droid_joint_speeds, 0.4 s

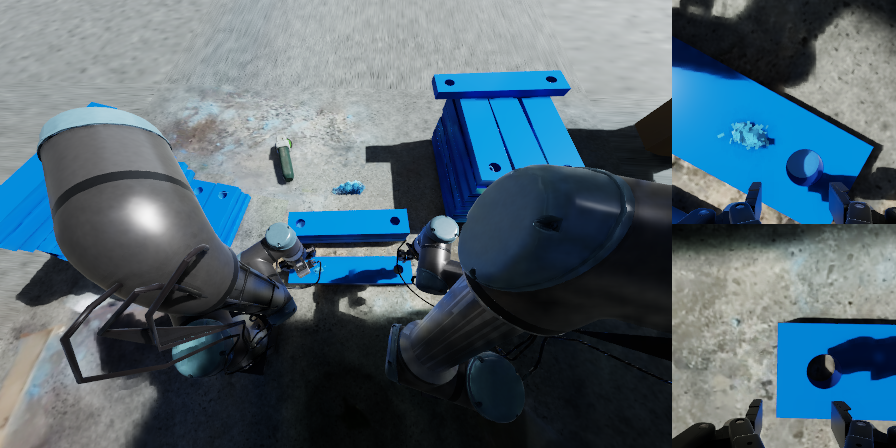R joints 79 -70 151 -171 -90 -17, 328 -233 117, 0 0 -100, -10 99 0, 56. L joints 42 -66 156 -180 -90 -83, 281 189 102, 0 0 -100, -56 83 0, 55. Camera 84 -10 968, 40 9 -91, 10 -99 -5

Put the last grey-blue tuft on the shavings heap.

[0.00, 0.00, 0.00, 0.00, 0.00, 0.00, 0.36, -0.18, 0.12, -0.06, -0.05, 0.01, -0.87, 0.37]
